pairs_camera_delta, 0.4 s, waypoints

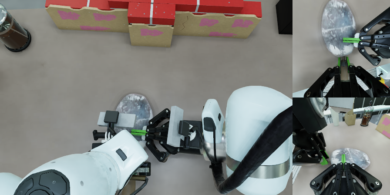R -21 88 598, -91 -1 41, 14 -95 28, 0. L -39 161 586, 21 14 97, 98 -1 -21, 23. Camera 650, -1 -27 -96

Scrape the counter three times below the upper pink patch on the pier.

R: position x=+0 y=+5 z=+11 rotation rx=+0.0 ry=-0.2 rz=+0.0 grip=+1 | L: position x=+0 y=+2 z=+7 rotation rx=+0.1 ry=-0.3 rz=+0.0 grip=-23
